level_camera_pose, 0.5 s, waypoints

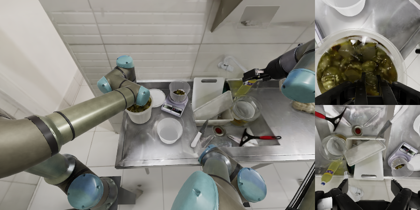R 429 400 443, -1 86 50, -100 2 -5, 88. L -146 667 512, 0 100 -1, -76 0 -64, 23. Camera 828, 0 80 60, 100 0 0
R607600361499586550400502495088 L463667378500600499424500436023

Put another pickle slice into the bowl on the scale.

L494639397500600500404500473022
